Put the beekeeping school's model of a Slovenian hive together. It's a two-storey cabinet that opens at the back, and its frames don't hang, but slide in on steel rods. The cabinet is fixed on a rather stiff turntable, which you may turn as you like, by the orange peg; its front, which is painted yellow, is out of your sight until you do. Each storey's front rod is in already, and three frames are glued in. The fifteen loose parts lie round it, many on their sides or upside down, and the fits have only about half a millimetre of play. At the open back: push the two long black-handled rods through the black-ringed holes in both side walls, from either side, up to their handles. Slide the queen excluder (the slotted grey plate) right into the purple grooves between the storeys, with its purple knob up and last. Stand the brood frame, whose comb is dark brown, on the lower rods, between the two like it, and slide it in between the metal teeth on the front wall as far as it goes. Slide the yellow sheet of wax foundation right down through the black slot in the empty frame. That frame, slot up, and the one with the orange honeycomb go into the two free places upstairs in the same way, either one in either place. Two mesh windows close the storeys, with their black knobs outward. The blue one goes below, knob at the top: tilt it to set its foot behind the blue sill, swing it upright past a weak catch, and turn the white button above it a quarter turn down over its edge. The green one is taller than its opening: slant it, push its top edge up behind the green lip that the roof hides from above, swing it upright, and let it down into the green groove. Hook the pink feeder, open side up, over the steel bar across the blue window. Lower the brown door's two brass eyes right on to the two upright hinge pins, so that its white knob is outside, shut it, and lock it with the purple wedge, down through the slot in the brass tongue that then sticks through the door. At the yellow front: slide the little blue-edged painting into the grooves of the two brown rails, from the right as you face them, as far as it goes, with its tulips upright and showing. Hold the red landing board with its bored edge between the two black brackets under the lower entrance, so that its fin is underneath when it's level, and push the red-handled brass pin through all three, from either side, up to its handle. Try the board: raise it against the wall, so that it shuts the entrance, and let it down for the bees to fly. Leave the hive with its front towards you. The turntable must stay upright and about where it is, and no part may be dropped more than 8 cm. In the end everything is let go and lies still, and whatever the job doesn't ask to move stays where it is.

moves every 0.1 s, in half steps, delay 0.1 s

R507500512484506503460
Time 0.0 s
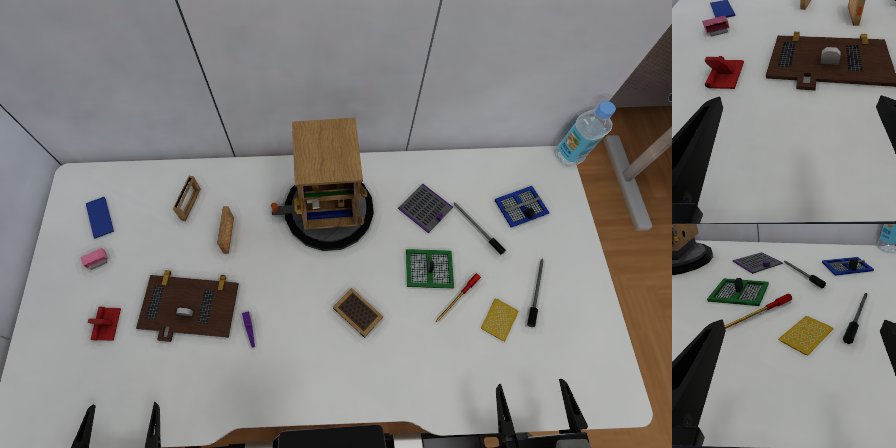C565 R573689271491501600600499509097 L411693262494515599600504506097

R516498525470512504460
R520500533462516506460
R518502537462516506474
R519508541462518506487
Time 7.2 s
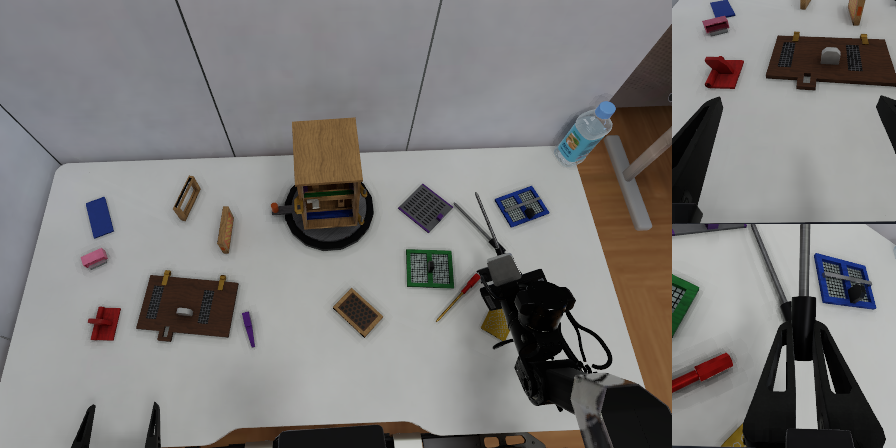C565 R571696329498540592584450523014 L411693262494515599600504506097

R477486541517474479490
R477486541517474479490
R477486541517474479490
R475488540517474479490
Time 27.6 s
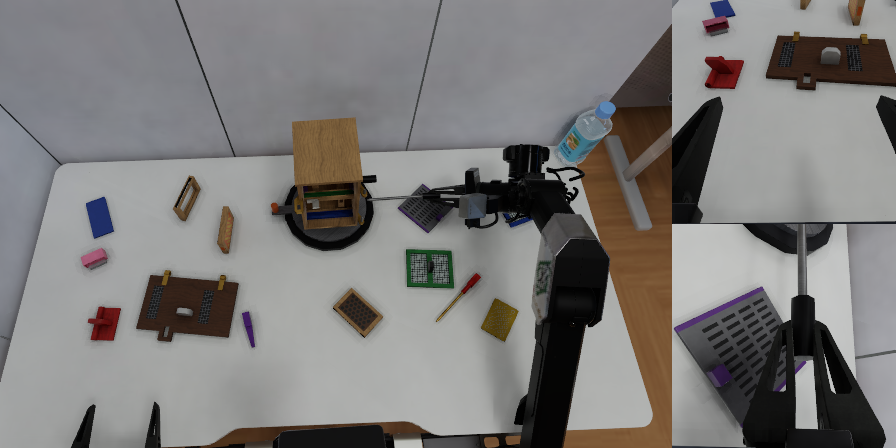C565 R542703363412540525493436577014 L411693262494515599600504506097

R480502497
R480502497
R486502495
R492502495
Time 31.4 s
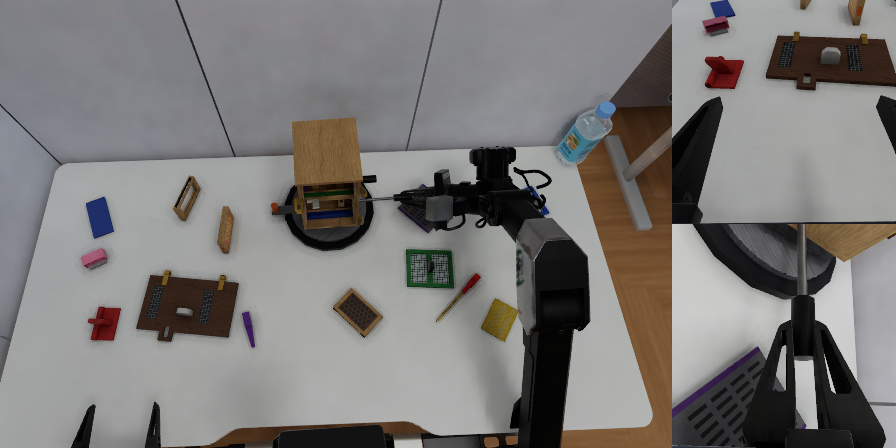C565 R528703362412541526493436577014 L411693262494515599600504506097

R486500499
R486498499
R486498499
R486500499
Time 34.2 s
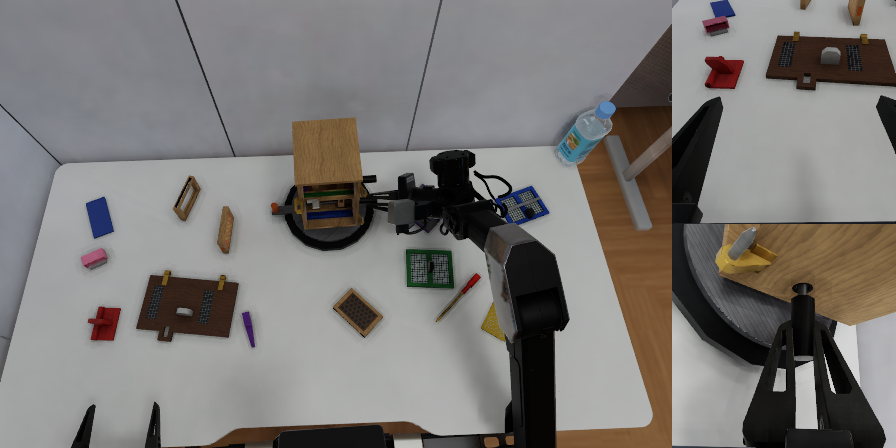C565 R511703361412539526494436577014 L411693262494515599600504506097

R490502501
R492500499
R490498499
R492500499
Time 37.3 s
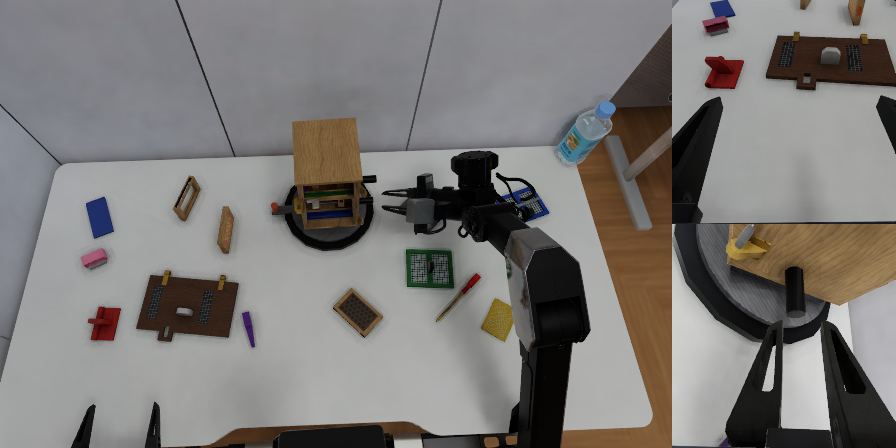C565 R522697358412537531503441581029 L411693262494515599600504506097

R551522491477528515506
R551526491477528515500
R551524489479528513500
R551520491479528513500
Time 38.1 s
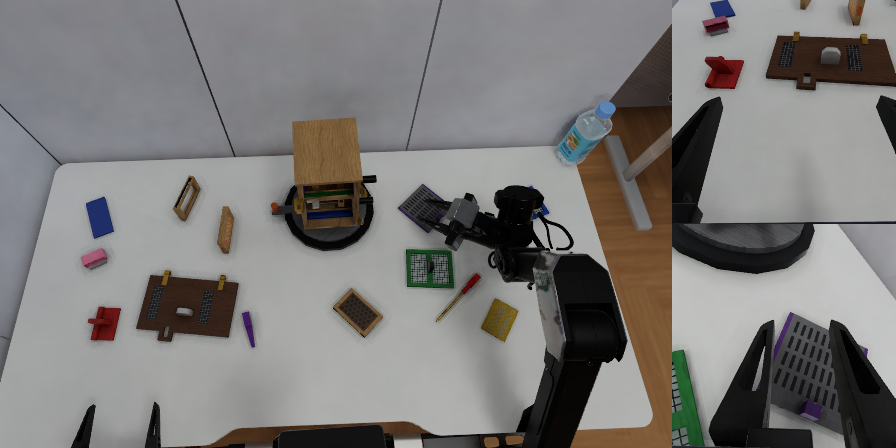C565 R542705355421532552546474585035 L411693262494515599600504506097

R530512494488516507500
R526510494490514507500
R528510496487518509500
R530514494487518509500
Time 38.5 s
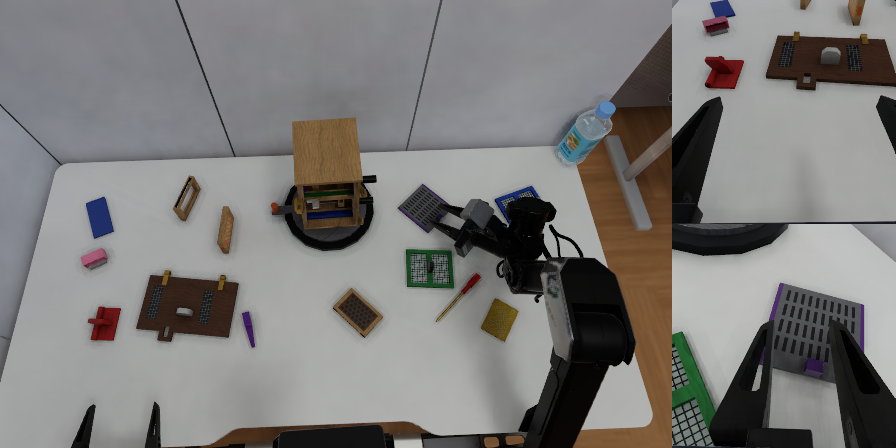C565 R549707354427532560559488580035 L411693262494515599600504506097

R520508495492510505500
R516508497494508504500
R514506499492510503500
R516508497492510503500
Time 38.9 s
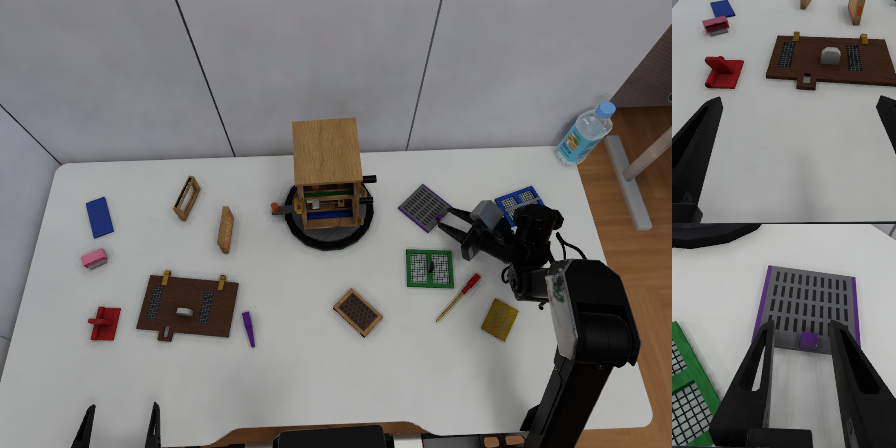C565 R552709354429533562564493577035 L411693262494515599600504506097

R514506497494508506500
R516506497494510506500
R514508497494510504500
R510506499494506502500
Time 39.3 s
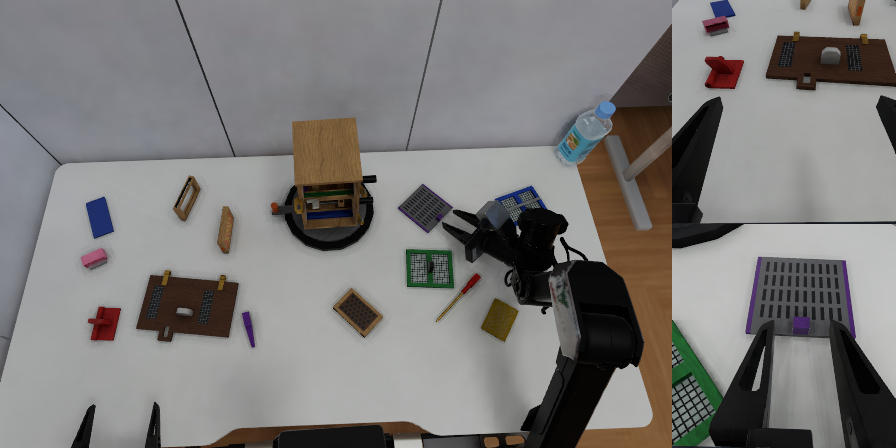C565 R554710353432534565569499573035 L411693262494515599600504506097

R504502500
hold
hold
hold
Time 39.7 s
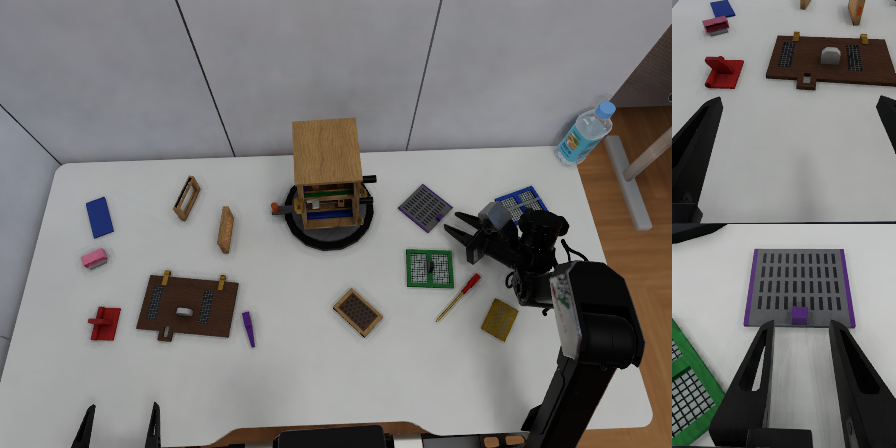C565 R555710354433534565570500572034 L411693262494515599600504506097

R485510515502500500492
R470518526504500500492
R469522522
R475524514
R481520515
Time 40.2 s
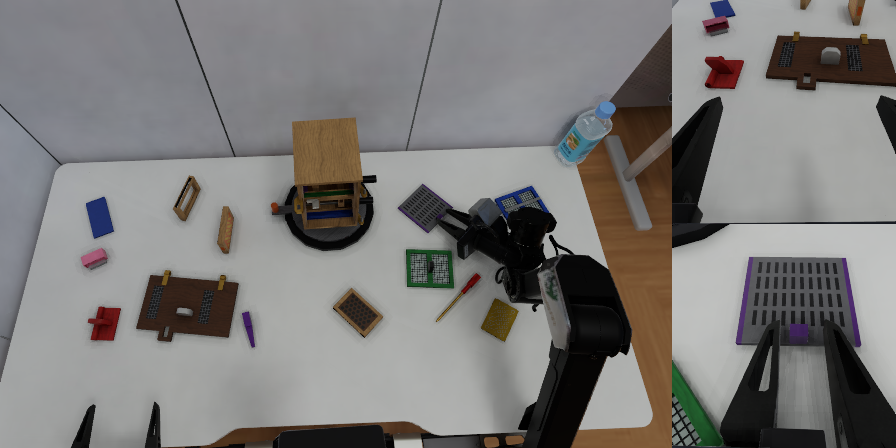C565 R551714358433534566570499572028 L411693262494515599600504506097

R487512511
R490508503500498500472
R496502502500500500472
R498500500500500500486
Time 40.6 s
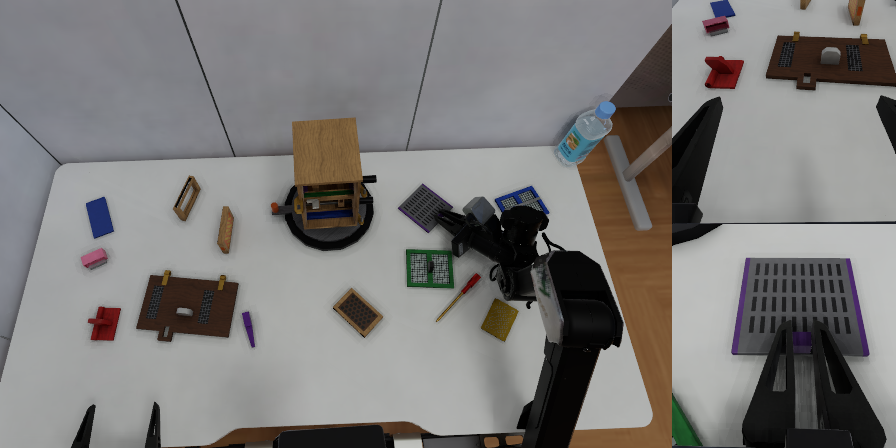C565 R550715359432534566569499572012 L411693262494515599600504506097

R498500500500500500489
R498502500500500500489
R498502500500500500489
R498496498
R502490496498500502490
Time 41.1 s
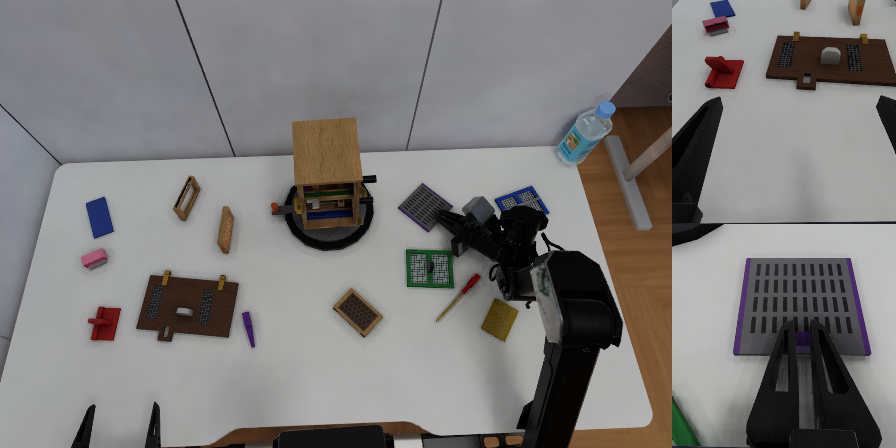C565 R549715359432533566570499572012 L411693262494515599600504506097

R506476494
R510460493
R508466499
R506480500
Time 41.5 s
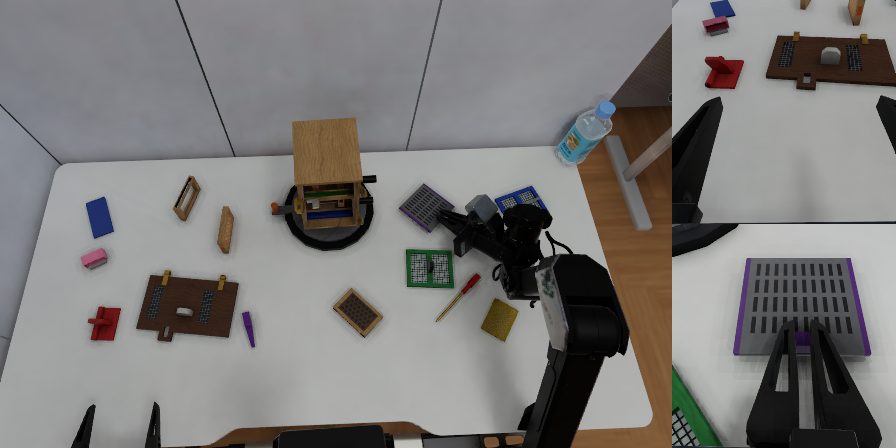C565 R550709358432534566570500572012 L411693262494515599600504506097

hold
hold
hold
R487478479488498495490 L517470517499514508460
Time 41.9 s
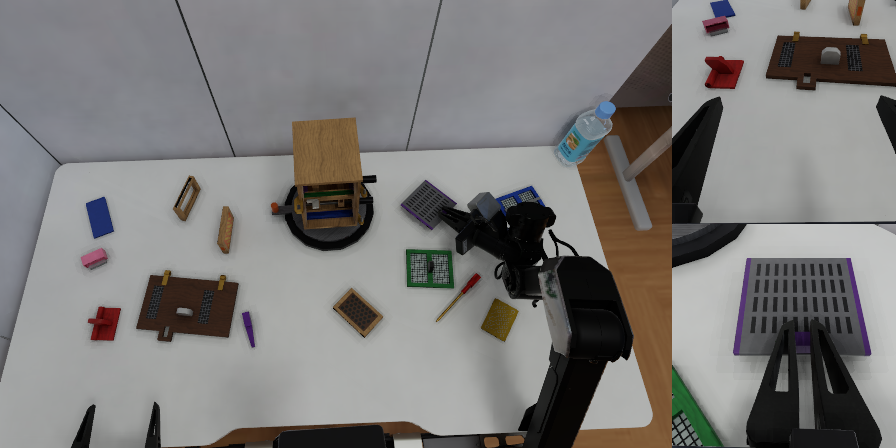C565 R550709358432533566570500572012 L411693262494515599600504506097

R471454460479498491490 L532442536499528516460
R457434453481496489490 L539438547497532516460
R453440449483494489490 L541454551495530516464
R463462457483494491490 L529470542493520512477
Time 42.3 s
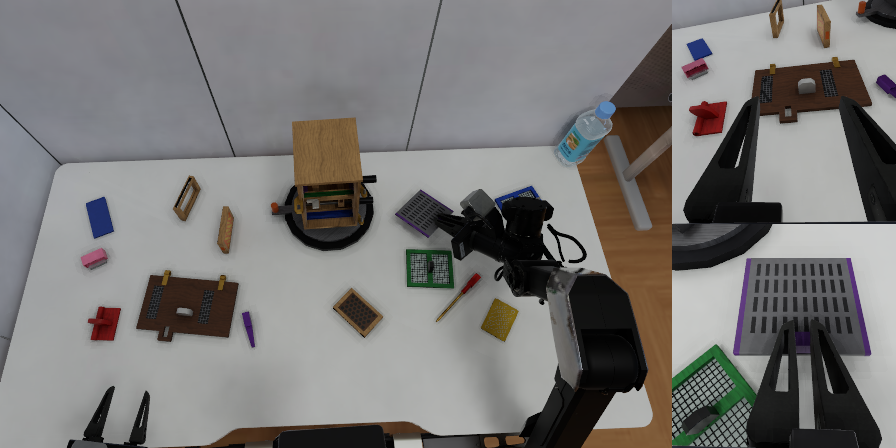C565 R544702347435551556569509572012 L419680270514513598597516484032

R463468457481496491490 L529474542495518512491
R463468456479496491490 L539470547497522514500
R461464455482494493490 L541472545497522512500
R463464459483496491490 L565478544497532512500
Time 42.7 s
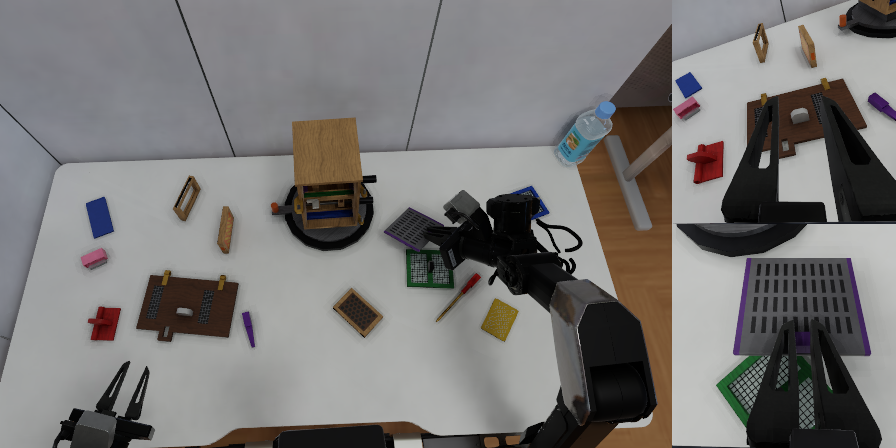C565 R538698340437561547568515572012 L425675277524514596593524473027

R463466456481496491490 L561482548499528512500
R461466455481496491490 L553486550499524512500
R463466456483496491490 L555492548499522514500
R463468456481494491490 L559494548501520514500
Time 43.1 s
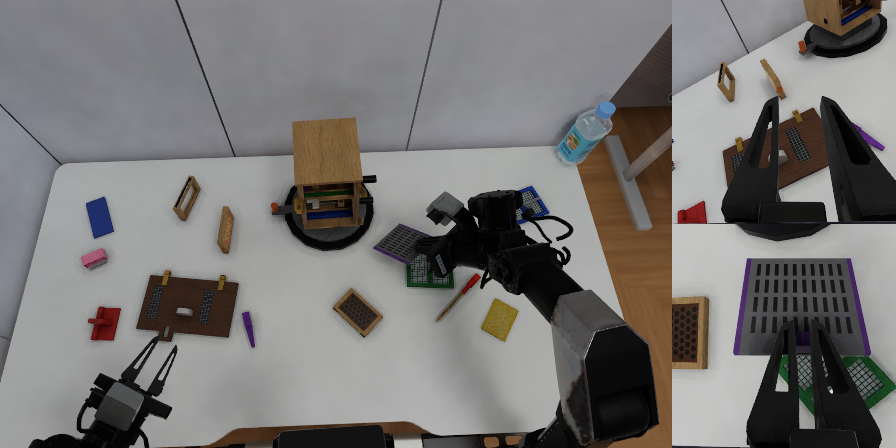C565 R532693331441572535568521570012 L435670285538514591585532459027

R463468456480494493490 L567498546499524512500
R463468457480496493490 L569504543499524512500
R463470456481496491490 L572508541501522512500
R461472455481496491490 L576510537503524512500
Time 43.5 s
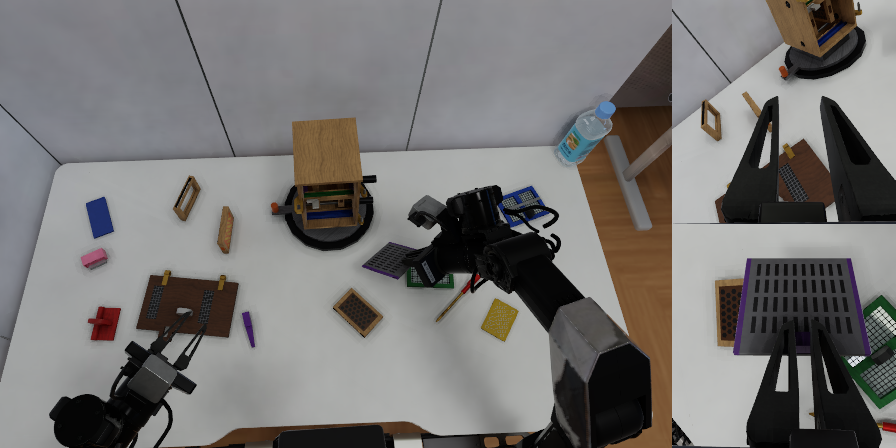C565 R524687320446581521568528568012 L449668293552514584574541447027

R474482474488496495490 L548512525499516508500
R476482474488496493490 L549516521499514508500
R472480464481498491490 L563514520503518508500
R461472455479494491490 L577516525505522510500
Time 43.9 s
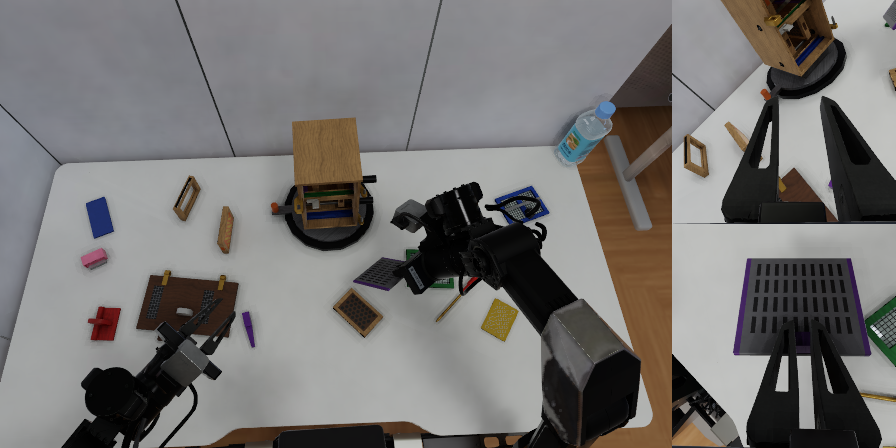C565 R520683314449585511569532565012 L458668297559514579567546442027

R474482474488496495490 L551520517499514508500
R488494493 L551524513500512506500
L563522510505518508500
L577526513505522510500
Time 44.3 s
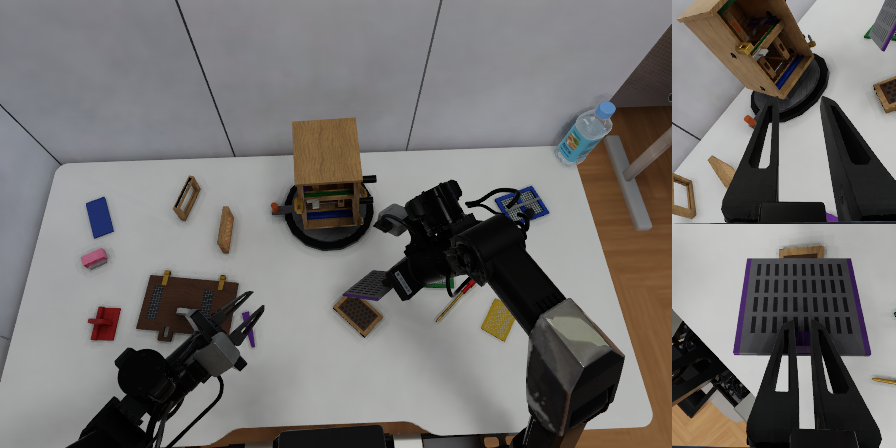C565 R517681311451587506568534565012 L469671299567514573558552437027

L552524509500512506500
L552526505502512506500
L564528500506516506500
L576536501505520508500
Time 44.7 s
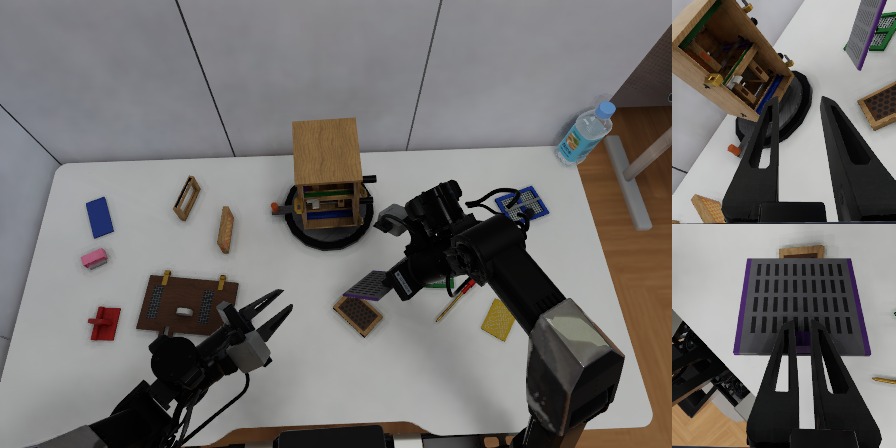C565 R517681311451587506568534565012 L480674300573514567550556434027

L550532501501514508500
L548532499502512506500
L554528496506514504500
L559532494504514504500
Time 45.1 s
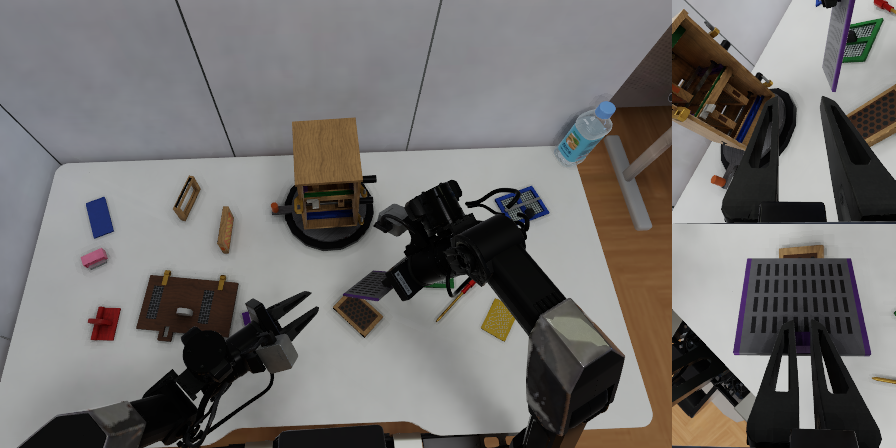C565 R517681311451587506568534565012 L490678300579514560542560432027

L548534495502512506500
L532522496502508504500
L526514504
L524510508
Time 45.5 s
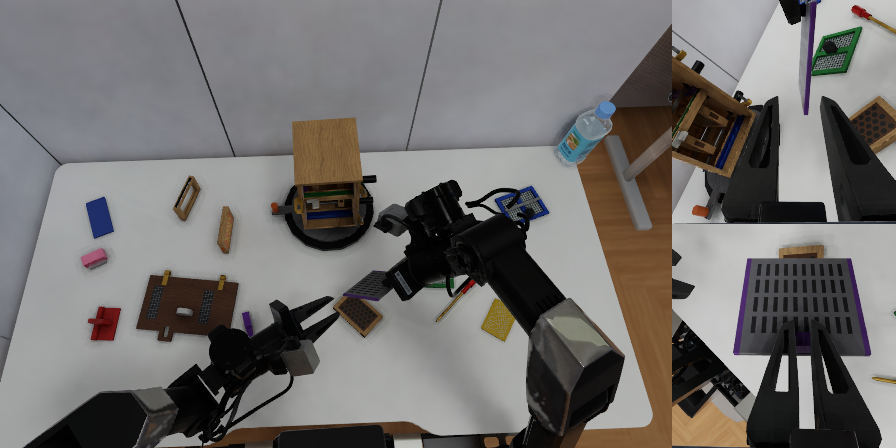C565 R517681311451587506568534565012 L496682300581515556536562430027

L524508508
L520510507
L518508507502502502500
L516506507
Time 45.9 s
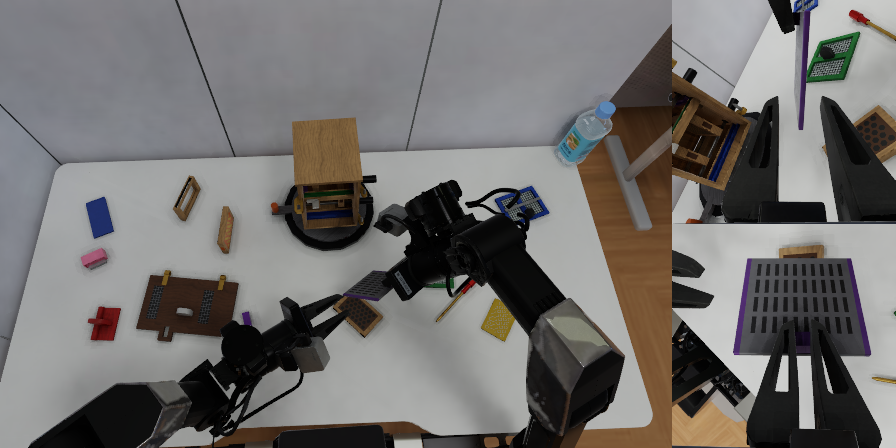C565 R517681311451587506568534565012 L500683301582515555536562430027

L516506507
L516506505
L510506503
L504504500
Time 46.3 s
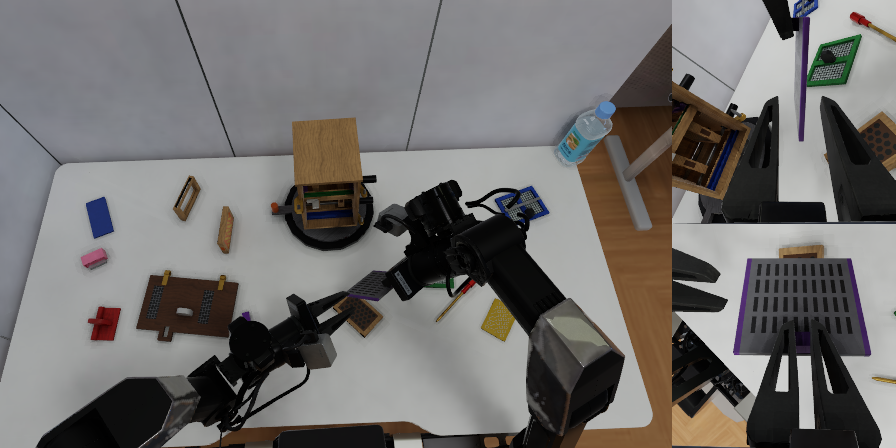C565 R517681311451587506568534565012 L502684302582515555535563430027

hold
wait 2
L514506505500502500492
L521508509498504500492
L522512507
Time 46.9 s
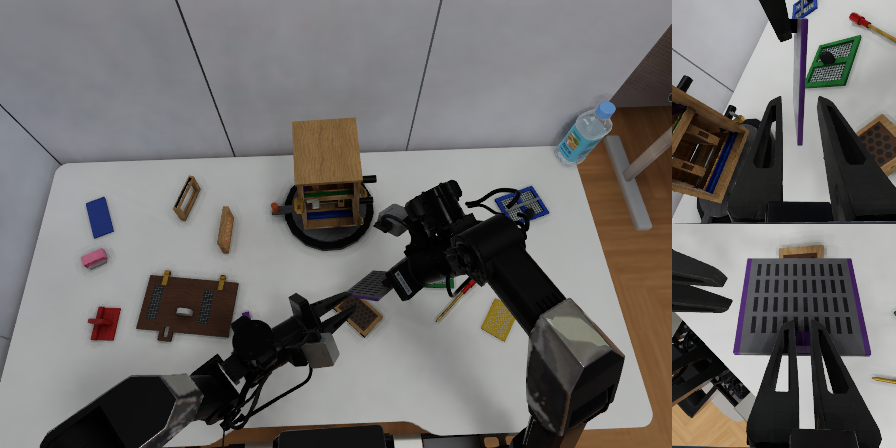C565 R517681311451587506568534565012 L504684303583515554535563430020

L517510509
L515508509
L513506509
L512506507
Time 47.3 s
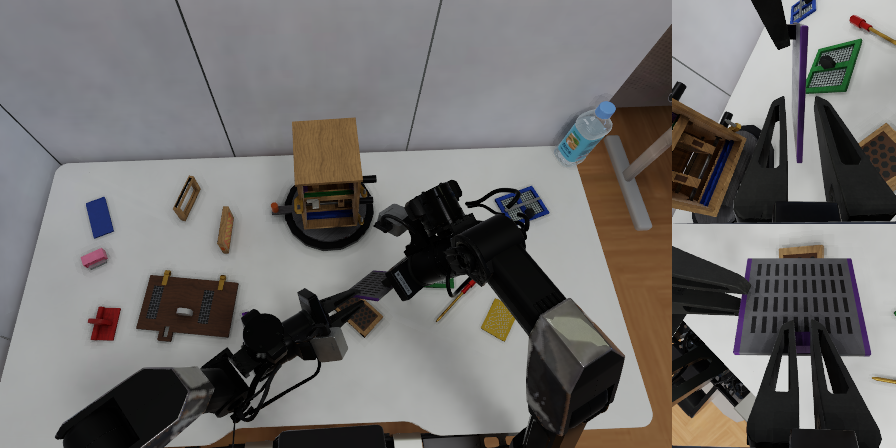C565 R517681311451587506568534565012 L507685305583515554534562430020

L513506509
L513504509
L508504505500500500480
L504502500500500500480
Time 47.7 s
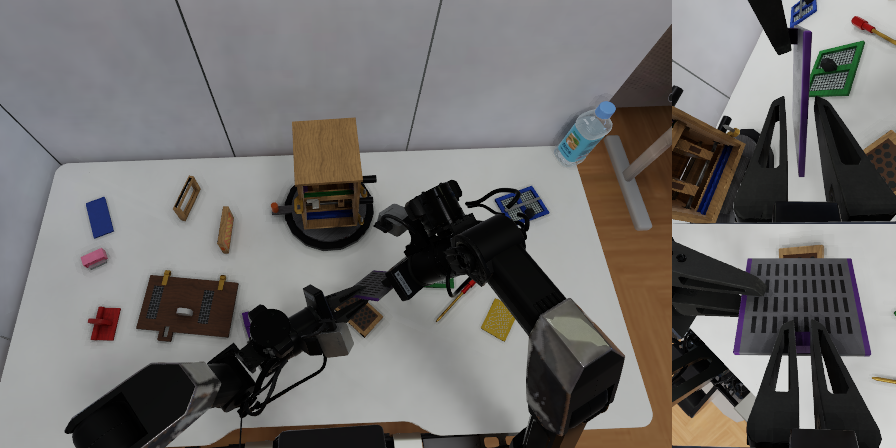C565 R517681311451587506568534565012 L509686306583515554534562430005

L502502498500500500494
hold
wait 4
R500500500502500500514
R500500500500500500514
